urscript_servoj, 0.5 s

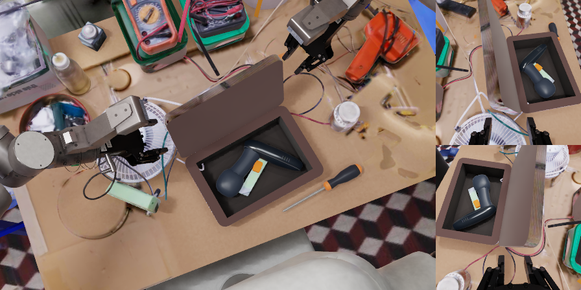R joints 75 63 -98 -75 31 -15 71, 395 -271 188, -14 56 -82, 97 25 0, 28. L joints -80 47 111 -98 -50 9 -35, 369 28 187, -5 -71 -70, -100 7 0, 50. Camera 139 5 1097, 18 -8 -98, -41 -91 0
servoj([1.3125, 1.0931, -1.7106, -1.3073, 0.5405, -0.2670, 1.2457]) # right
rq_move(153) # right
servoj([-1.3983, 0.8240, 1.9422, -1.7045, -0.8767, 0.1572, -0.6070]) # left
rq_move(75) # left

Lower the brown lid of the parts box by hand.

servoj([1.3167, 1.0931, -1.7118, -1.3242, 0.5367, -0.2481, 1.2385]) # right
rq_move(255) # right
servoj([-1.3965, 0.8136, 1.9412, -1.7122, -0.8843, 0.1751, -0.5833]) # left
rq_move(255) # left
